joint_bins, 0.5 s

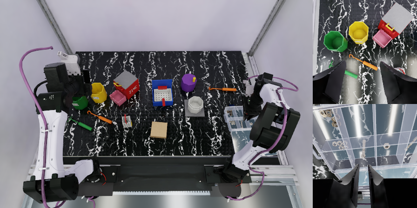R joints -23 97 69 -55 -2 -20, 260 -425 70, 10 -1 -99, -3 -100 1, 11. L joints 6 62 75 -49 4 3, 299 326 289, 81 0 -58, 0 -100 0, 61. Camera -176 11 952, 51 1 -86, 0 -100 -1

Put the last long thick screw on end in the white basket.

128 129 130 129 128 127 31 128 128 128 128 128 128 184
